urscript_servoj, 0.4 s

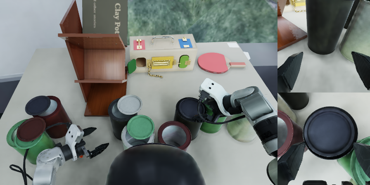R joints -87 -68 65 24 52 43 57, 376 -166 154, 35 53 -77, 82 -58 -2, 79. L joints -16 38 9 8 -26 16 -60, 320 170 74, 61 -75 -26, -75 -65 11, 81. Camera 7 7 674, 65 4 -76, 3 -100 -3
servoj([-1.5252, -1.1886, 1.1310, 0.4271, 0.9144, 0.7464, 0.9926]) # right
rq_move(6) # right
servoj([-0.2855, 0.6603, 0.1559, 0.1429, -0.4567, 0.2782, -1.0491]) # left
rq_move(0) # left

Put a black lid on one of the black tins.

servoj([-1.5308, -1.1846, 1.1327, 0.4354, 0.9106, 0.7471, 0.9974]) # right
rq_move(0) # right
